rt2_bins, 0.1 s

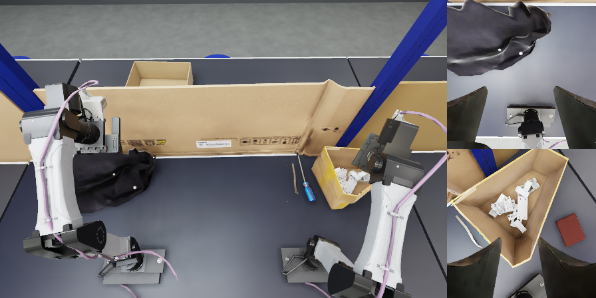R 227 -446 299, 54 -50 -68, -62 -78 9, 48. L 276 356 316, 47 1 -88, 2 -100 0, 87. Camera -104 -3 922, 53 0 -85, -1 -100 0

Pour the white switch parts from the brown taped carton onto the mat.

0 127 124 128 125 125 121 114 128 128 128 128 128 128 0
